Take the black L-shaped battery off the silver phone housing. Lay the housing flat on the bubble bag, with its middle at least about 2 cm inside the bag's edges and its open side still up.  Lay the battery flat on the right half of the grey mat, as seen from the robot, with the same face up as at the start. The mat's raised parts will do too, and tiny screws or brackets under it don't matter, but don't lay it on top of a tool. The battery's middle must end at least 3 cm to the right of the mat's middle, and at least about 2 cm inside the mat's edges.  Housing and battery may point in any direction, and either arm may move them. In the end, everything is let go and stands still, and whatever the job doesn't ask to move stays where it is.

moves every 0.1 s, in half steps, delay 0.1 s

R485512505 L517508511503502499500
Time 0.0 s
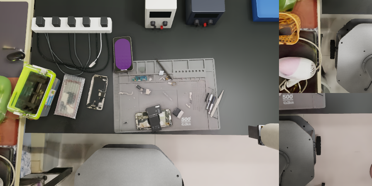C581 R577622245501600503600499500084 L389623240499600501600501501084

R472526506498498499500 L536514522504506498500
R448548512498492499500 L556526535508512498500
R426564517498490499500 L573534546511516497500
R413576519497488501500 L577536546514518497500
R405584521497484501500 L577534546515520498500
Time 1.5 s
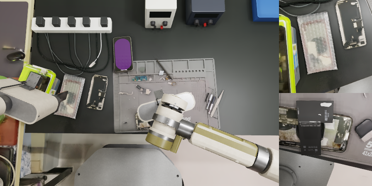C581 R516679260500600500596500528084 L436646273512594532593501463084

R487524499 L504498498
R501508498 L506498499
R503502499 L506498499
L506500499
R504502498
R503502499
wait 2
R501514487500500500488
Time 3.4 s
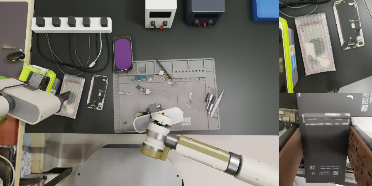C581 R514701251500600500596500527036 L437646273512594532593501463084

R500500500500500500464
R500500500500500500464
hold
R500486500
R500470500
R499460502
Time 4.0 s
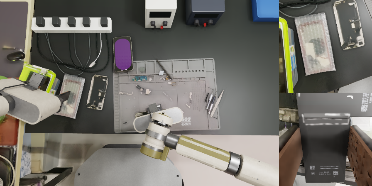C581 R514699251500600500596500527036 L437646273512594532593501463084

R501456503
R501474503
R501492503
hold
hold
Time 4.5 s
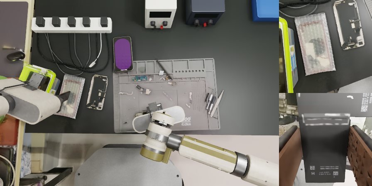C581 R514692252500600500596500527036 L437646273512594532593501463084

hold
R516500501500498500490
R533500504500494500490
R564500511500486500490
R587500516500478500490
R605500521500472500490
R617500521500468500490
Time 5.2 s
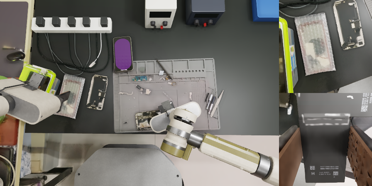C581 R529692254500600500591500541036 L437646273512594532593501463084

R612510521501476498490
R604518518501482498490
R566534511500490500490 L514508492501504498500
R528548504 L531518484502510497500
R508538498 L555534473505522492500
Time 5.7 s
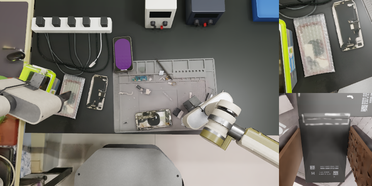C581 R552697258500600501582500557036 L438647273513594532592500461084

R502522497 L574546461507532488500
R500510500500500500514 L580552455510540487500
R500504500500500500514 L584554453512546484500
R500500500500500500509 L581554454511546483500
L577550456511546483500
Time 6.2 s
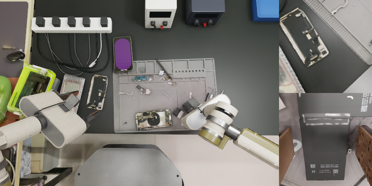C581 R553702258500600500582500557051 L460660263537587532571495430084

R500484500 L576552458511548483500
R500468500 L575554459512548484500
R510438499500500500516 L582560464512546484500
R523414498500500500516 L586564469510544485500
R543406499502500501522 L581568480508538486500
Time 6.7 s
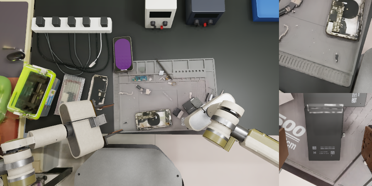C581 R554692257500600500582500557064 L482674252562576519531498405084

R558406494502502501518 L575570490507530488500
R550430496 L555556494501516494500
R536456499 L539538498
R517480499 L520518498
R504494500 L507504497
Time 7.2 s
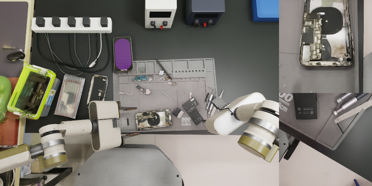C581 R565675255499600500583501556084 L497688250570571509513500401084

hold
hold
L511512502
L521524504
L529536502
L533544504498500499500
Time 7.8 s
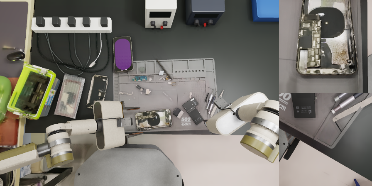C581 R565675255499600500583501556084 L500692251570571509513500401084

L522534499
L510518499
L506512499
L504510500
L503506499500500500460
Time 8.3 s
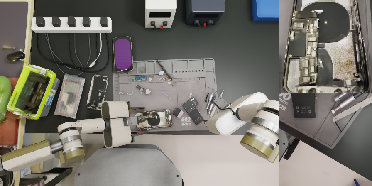C581 R565675255499600500583501556084 L504699251570571508513499401084

L500502500500500500460
L500502500500500500460
L500500500500500500460
L500500500500500500460
L500484500
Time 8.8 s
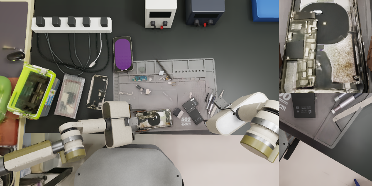C581 R565675255499600500583501556084 L505699251570571508513499401069

L500468500
L499460502
L499456502
L502474501
L502494501
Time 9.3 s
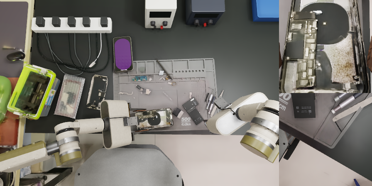C581 R565675255499600500583501556084 L504692252570571509513499401069

hold
hold
L480498502500492500490
L459498505500484500490
L429500508499464502490
L407500510499446502490
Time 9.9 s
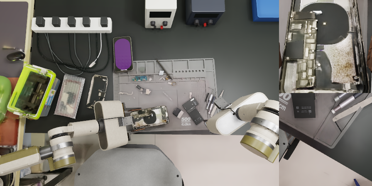C581 R565675255499600500583501556084 L498691253568571516524499403069

L400504509500442500490
L404502511502440501490
L410502508500438500490
L417502505500438500490
L420500504500438500490
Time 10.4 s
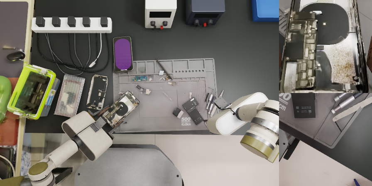C581 R565675255499600500583501556084 L473690256548571552574499433069

L420500504500438500490
L414500505500438500490
L410500505500438500490
L398506505500448500490
L391512505500456500490
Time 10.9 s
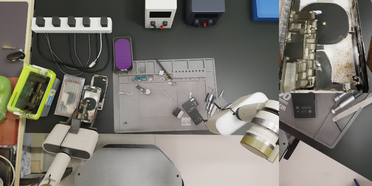C581 R565675255499600500583501556084 L448690258510571570599499486069

L414526503500476500490
L445536501
L468530499
L487520499
L496510500500500500515
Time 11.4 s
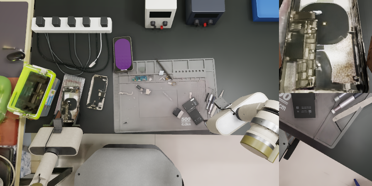C581 R565675255499600500583501556084 L431696258500570571600500501069

L498502499500500500515
L500500500500500500509
hold
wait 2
L502486501
L503474499
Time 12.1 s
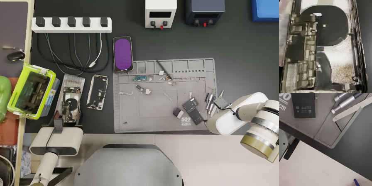C581 R565675255499600500583501556084 L431697258500571571600499501085

L523456500497500501500
L544442501
L566442501493502500500
L575448500487502501500
L567460499491502499500
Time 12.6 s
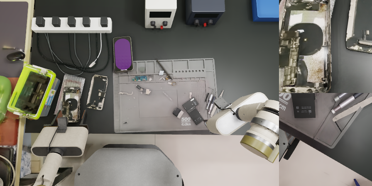C581 R565675255499600500583501556084 L441685258499574567600501501085

L549472500496502500500
L522486502
L506496501
hold
hold
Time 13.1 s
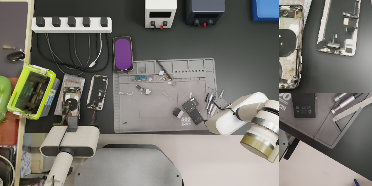C581 R565675255499600500583501556084 L449679258499576565600500500085

hold
hold
hold
hold
hold
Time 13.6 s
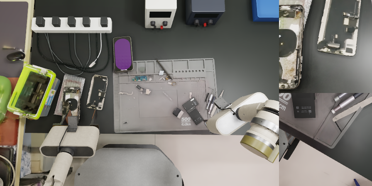C581 R565675255499600500583501556084 L449679258499576565600501500085

hold
hold
hold
hold
hold
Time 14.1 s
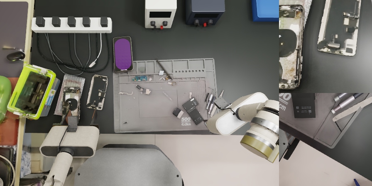C581 R565675255499600500583501556084 L449679258499576565600501500085

done
